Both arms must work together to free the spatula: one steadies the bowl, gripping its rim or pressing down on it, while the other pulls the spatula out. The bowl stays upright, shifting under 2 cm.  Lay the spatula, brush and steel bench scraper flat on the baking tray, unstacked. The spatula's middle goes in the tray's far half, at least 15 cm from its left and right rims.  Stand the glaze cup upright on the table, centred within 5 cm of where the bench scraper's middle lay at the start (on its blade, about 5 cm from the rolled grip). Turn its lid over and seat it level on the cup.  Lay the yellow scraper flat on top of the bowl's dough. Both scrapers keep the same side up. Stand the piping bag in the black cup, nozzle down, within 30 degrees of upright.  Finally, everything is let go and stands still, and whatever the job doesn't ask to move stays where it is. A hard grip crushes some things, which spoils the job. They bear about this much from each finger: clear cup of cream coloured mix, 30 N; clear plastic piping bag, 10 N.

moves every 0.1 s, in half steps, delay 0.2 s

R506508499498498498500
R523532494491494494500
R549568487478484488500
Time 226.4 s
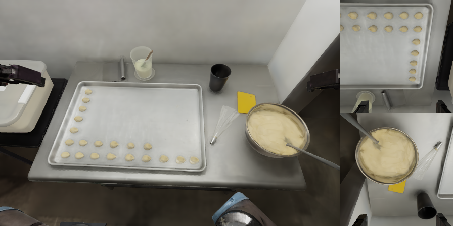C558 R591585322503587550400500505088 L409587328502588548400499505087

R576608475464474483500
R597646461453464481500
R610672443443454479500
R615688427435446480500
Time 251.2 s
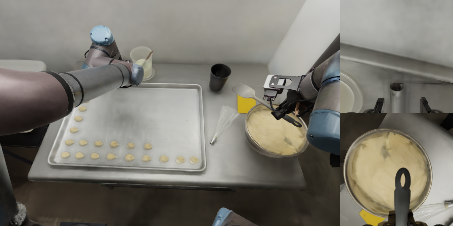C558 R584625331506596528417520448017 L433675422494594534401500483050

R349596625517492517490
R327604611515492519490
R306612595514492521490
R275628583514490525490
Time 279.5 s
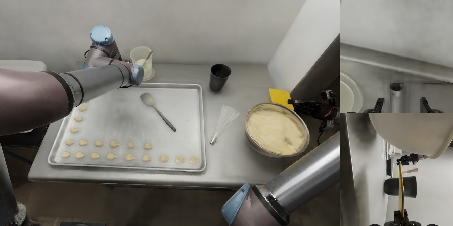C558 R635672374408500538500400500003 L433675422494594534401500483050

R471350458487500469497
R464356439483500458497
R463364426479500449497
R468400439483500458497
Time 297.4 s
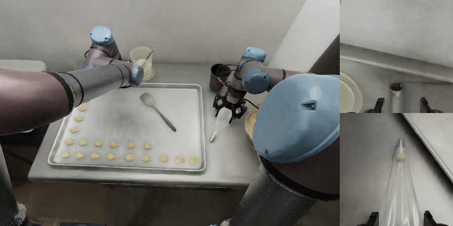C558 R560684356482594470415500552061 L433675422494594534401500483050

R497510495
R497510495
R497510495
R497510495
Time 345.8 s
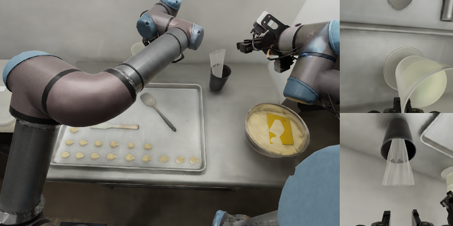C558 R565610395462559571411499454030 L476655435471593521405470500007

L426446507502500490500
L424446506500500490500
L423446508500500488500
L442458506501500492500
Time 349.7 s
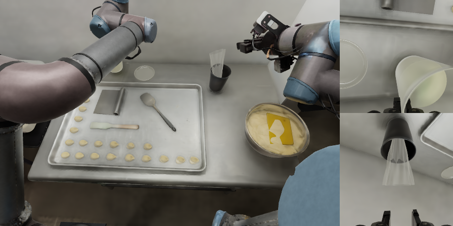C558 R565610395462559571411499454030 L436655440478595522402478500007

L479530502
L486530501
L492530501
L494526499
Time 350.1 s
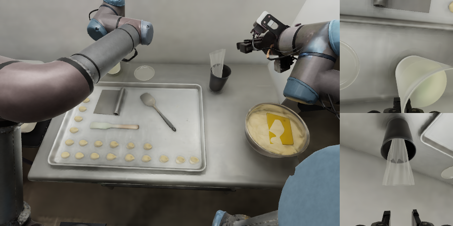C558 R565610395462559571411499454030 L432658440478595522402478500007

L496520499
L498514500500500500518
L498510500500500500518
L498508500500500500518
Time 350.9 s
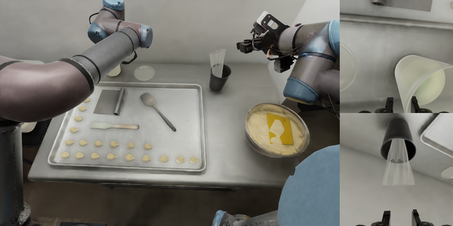C558 R565610395462559571411499454030 L431661440478595522402478500025

hold
hold
hold
hold
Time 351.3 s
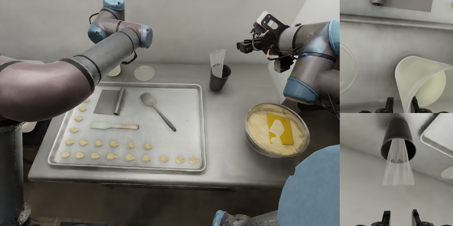C558 R565610395462559571411499454030 L431661440478595521402478500025

hold
L505480495
L508462491
L517432483
L524406478
L543396465501484496500
L559394454499470492500
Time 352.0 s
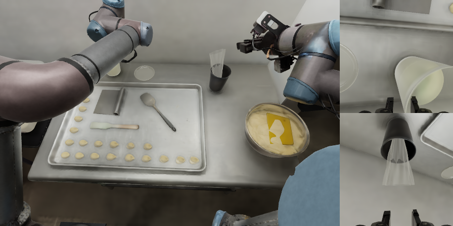C558 R565610395462559571411499454030 L432658439478595521402478500025

L576398443498456487500
L587402437497446483500
L568426449497456485500
L549450464498468489500
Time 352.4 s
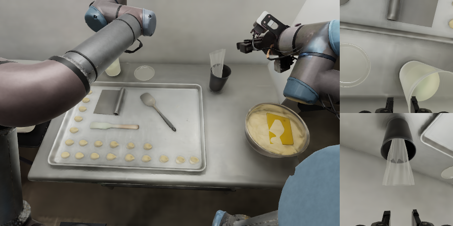C558 R565610395462559571411499454030 L438646434479596518402481490025

L528470479499482494500
L516482489500490498500
L507490493
L505492497
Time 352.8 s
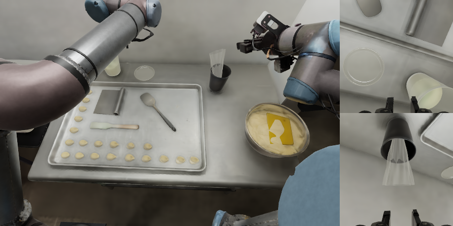C558 R565610395462559571411499454030 L445639429481597514404485475025

L502494498
hold
hold
hold
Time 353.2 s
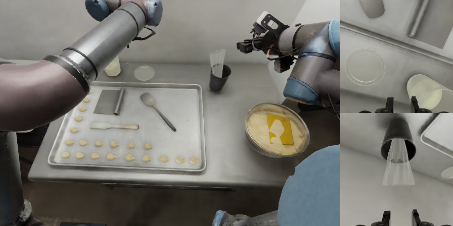C558 R565610395462559571411499454030 L446638429481597514405485473025

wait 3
L502510500498498498500
L506528499499488494500
L513556496498474489500
L521590494499458484500
L529620487498442479500
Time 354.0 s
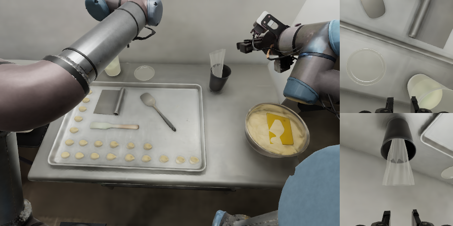C558 R565610395462559571411499454030 L446638429482597514405486472025

L534642482496430477500
L537656476492422474500
L538662470491418474500
L536658468490418476500
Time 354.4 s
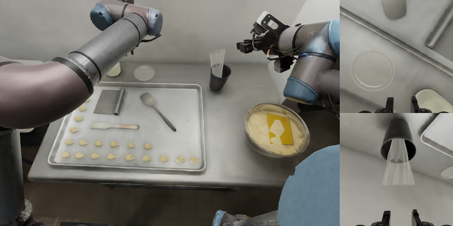C558 R565610395462559571411499454030 L450651428487599510412493453025

L533644465490424478500
L526624468489434482500
L519594473492450486500
L511564482494468491500
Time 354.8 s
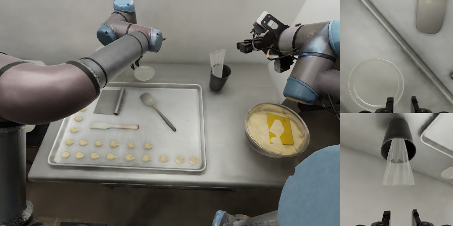C558 R565610395462559571411499454030 L454669424496600504432500427025

L506538489495480495500
L501522492496490497500
L499514496
L499510496
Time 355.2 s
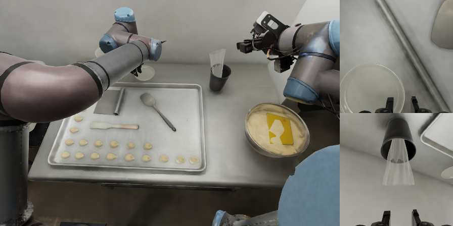C558 R565610395462559571411499454030 L456677422500600501445501417025

L498508498
L498506498
L498504498
hold
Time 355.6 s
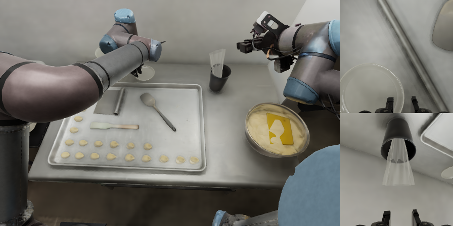C558 R565610395462559571411499454030 L456678422500600500446500416025

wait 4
L500508502
L498518502
L498528502
L496536501
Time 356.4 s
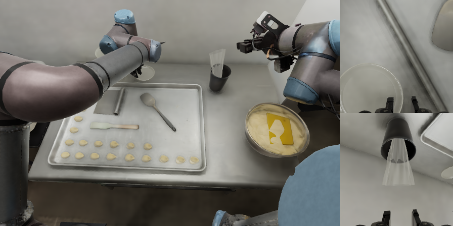C558 R565610395462559571411499454030 L456679421500600500446500416025

L498538502
L498538500
L498534500
L500532500
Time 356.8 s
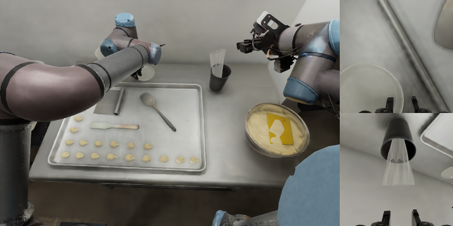C558 R565610395462559571411499454030 L456683422500600500446500416025

L500524500
L500516500
L500510500500500500475
L500506500500500500475
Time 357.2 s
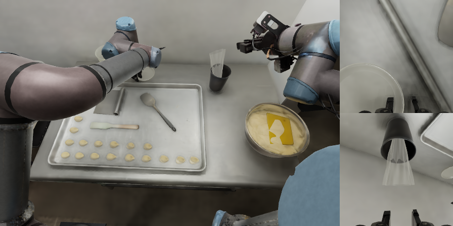C558 R565610395462559571411499454030 L456686421500600500446500416025

L500502500500500500475
hold
L500500500500500500485
L500500500500500500495
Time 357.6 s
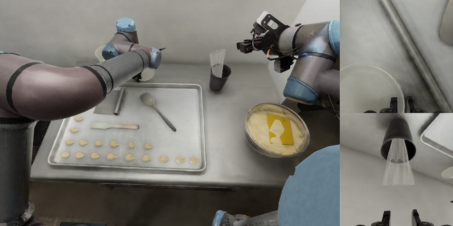C558 R565610395462559571411499454030 L456687422500600500446500416010

L500500500500500500495
L500500500500500500495
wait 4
L500482500
L500464500
L500434500
L500406502
L502382502497512495495
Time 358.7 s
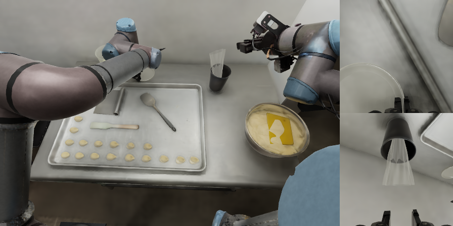C558 R565610395462559571411499454030 L455687421500600499446499416005

L502370502493524493495
L502360500490538488495
L502354500486546485495
L502350500485552483495
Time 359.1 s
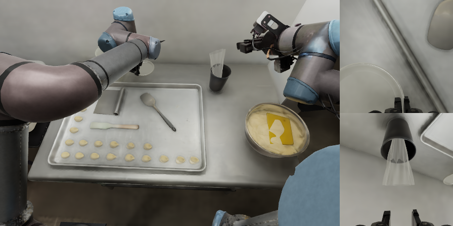C558 R565610395462559571411499454030 L456675421501600498443499418005

L502350500483554483495
L500384500486542485495
L500422498492528490495
L500456498495516495495
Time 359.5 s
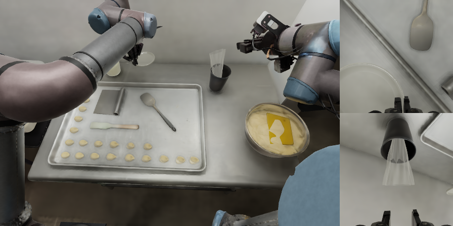C558 R565610395462559571411499454030 L456657421506599491427498431005

L500476500498508498495
L500488500
L500492500
L500496500
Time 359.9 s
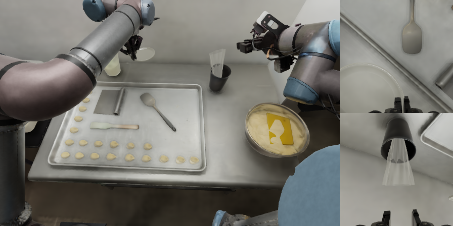C558 R565610395462559571411499454030 L456651421508599487421498439005

hold
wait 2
L445480514
L318436530
L193392534
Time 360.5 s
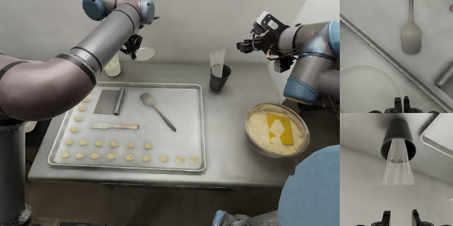C558 R565610395462559571411499454030 L456650421508599487421498439005

L219406526
L284430514
L313440501
L377462496
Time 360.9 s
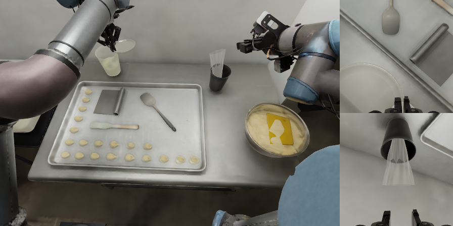C558 R565610395462559571411499454030 L429640425508599487421499439005

L415474497
L450488497
L476496498
L488500500
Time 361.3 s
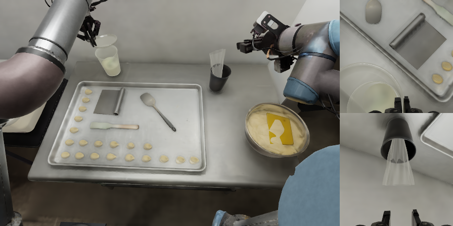C558 R565610395462559571411499454030 L412634425508599487421499439005

L494502499
hold
hold
hold
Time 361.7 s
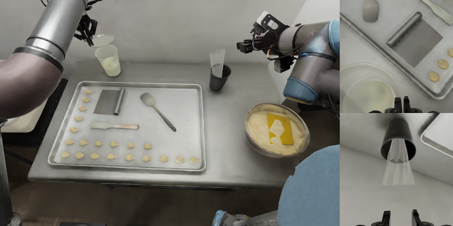C558 R565610395462559571411499454030 L410634425508599487421499439005

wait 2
R492500509503496494500
R470504533511488484500
R433508569520474467500
R380514610534460447500
R319522644549446430500
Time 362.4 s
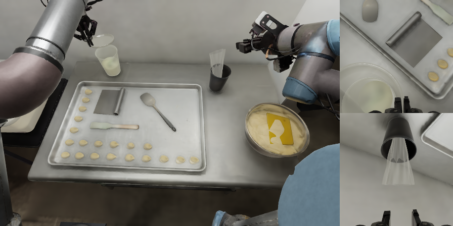C558 R564610396462559571412502452030 L409634425508599487421499439005

R252530666564436416500
R289526632553448432500
R235534629562444428500
R297526587546460447500
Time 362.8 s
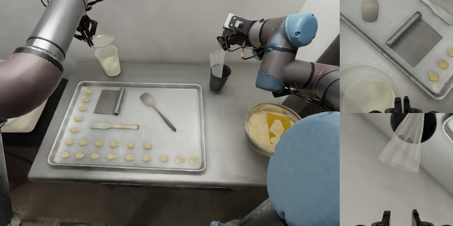C558 R545613412463556574428533439030 L410634425508599487421499439005

R235536584560452440500
R294528558545464455500
R225540548561458446500
R285532530546468460500
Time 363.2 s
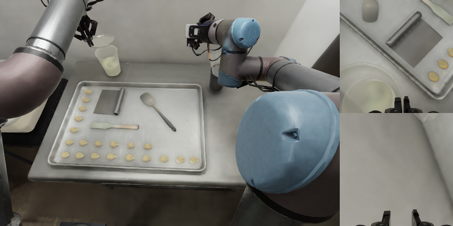C558 R517616425461548578454563438030 L410634425508599487421499439005

R222544510560462452500
R284536501545472465500
R232546476556468459500
R297536475544476471500
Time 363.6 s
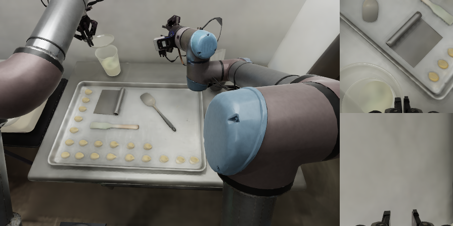C558 R488621429457539582477583449030 L410634425508599487421499439005

R259546450550474469500
R250550430554474469500
R302542438543480475500
R316540430540482479500
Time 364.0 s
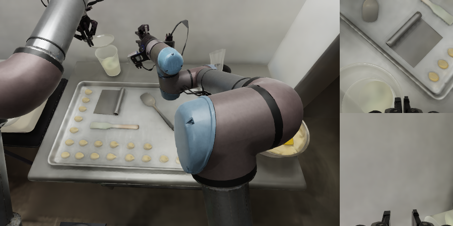C558 R460626427452528583495594465030 L410634425508599487421499439005

R360532440531488485500
R404524456520492489500
R440516473513496494500
R468510486507498497500
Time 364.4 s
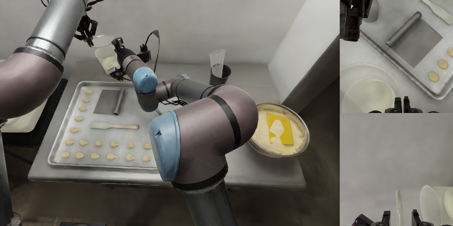C558 R437630419448518583506598482030 L410634425508599487421499439005

R483504493
R492502497
R496502499
hold
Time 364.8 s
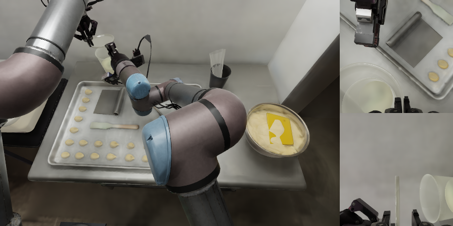C558 R432632416447516583508599486030 L410634425508599487421499439005

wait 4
R499500506
R496502511
R493502517
R493504517
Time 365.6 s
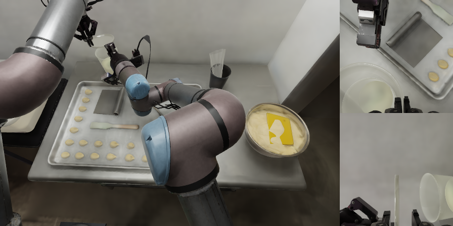C558 R431632416447516583508599487030 L410634425508599487421499439005

R493504517
R493504517
R495504517
R495502515
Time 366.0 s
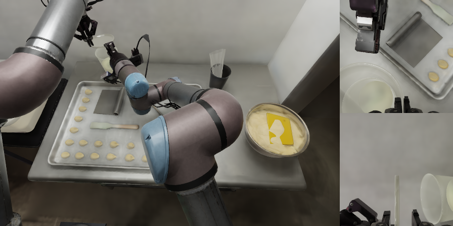C558 R430632418447516583508599487030 L410634425508599487421499439005

R496502513
R496502513
R494502511
R494502511
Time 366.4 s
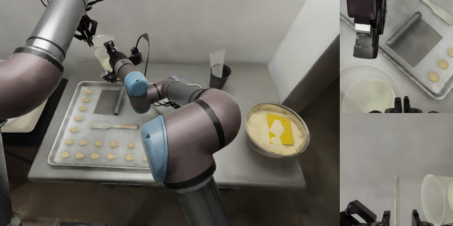C558 R429632420447516583508599487030 L410634425508599487421499439005

R494502509
R494502509
R497502508
R497502506
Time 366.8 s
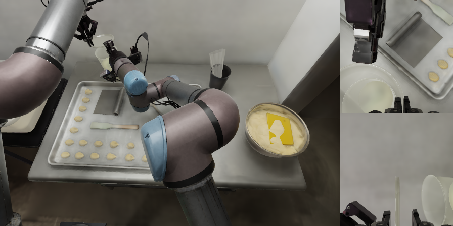C558 R429633421447516583508599487030 L410634425508599487421499439005

R497502506
R497502506
R497502506
R495502507
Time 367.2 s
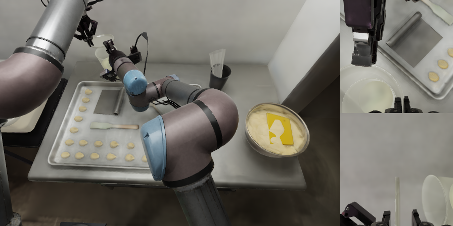C558 R428633422447516583508599487030 L410634425508599487421499439005

R495502507
R495502507
R495502507
R495502505
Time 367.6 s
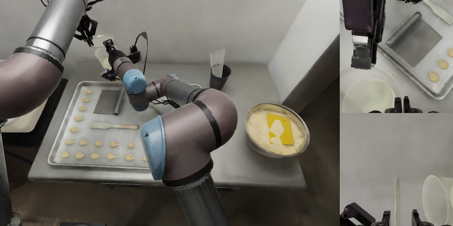C558 R428633423447516583508599487030 L410634425508599487421499439005

R497502504500500500470
R498502502500500500470
R500502500500500500470
hold
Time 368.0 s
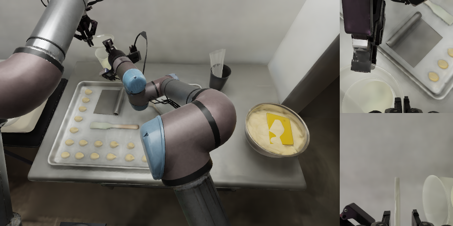C558 R427633424447516583508599487030 L410634425508599487421499439005

R500500500500500500483
R500502500500500500492
R500502500500500500492
R500502500500500500492
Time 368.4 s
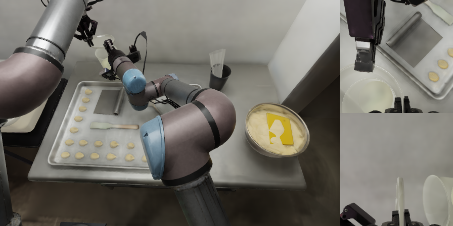C558 R427633424447515583508599487008 L410634425508599487421499439005

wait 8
L500500500500500500520
L500500500500500500520
L500500500500500500520
L500500500500500500520
